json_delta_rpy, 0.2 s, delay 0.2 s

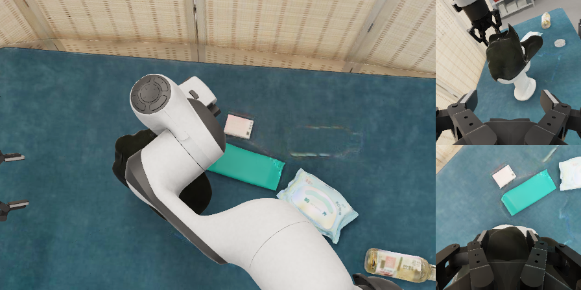R 472 103 296, 12 -12 -99, -68 -74 1, 52. L 317 417 365, 36 -79 -49, -90 -15 -42, 85. Camera 138 -1 1377, 28 3 -96, 12 -99 0

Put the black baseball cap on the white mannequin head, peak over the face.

{"right": {"position": {"x": 0.3, "y": -0.5, "z": 0.5}, "grip": 0.16}}
